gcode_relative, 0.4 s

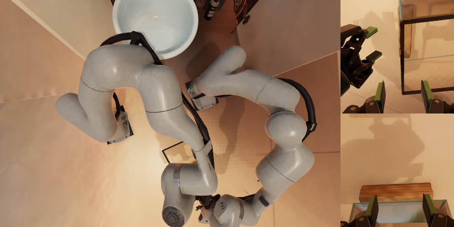R -544 -49 89, 29 3 -96, -8 100 0, 66. L -448 -26 219, -17 -35 -92, 97 10 -22, 55. Camera -109 41 962, 1 -10 -100, -35 -93 9

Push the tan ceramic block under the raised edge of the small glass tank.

M2
